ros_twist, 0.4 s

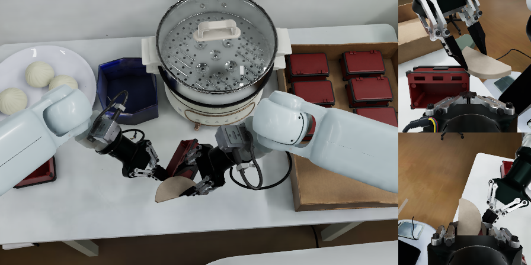R 356 39 190, -12 64 -76, 98 22 3, 45. L 384 62 130, -34 -64 -69, -87 50 -3, 3. Camera 91 18 1094, 39 -3 -92, -8 -100 0

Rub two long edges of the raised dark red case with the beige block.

right_twist: {linear: {x: 0.027, y: -0.013, z: -0.001}, angular: {x: 0.00, y: 0.00, z: 0.00}}
right_gripper: {position: 0.000}
left_twist: {linear: {x: 0.000, y: 0.000, z: 0.000}, angular: {x: 0.00, y: 0.01, z: 0.00}}
left_gripper: {position: 0.000}
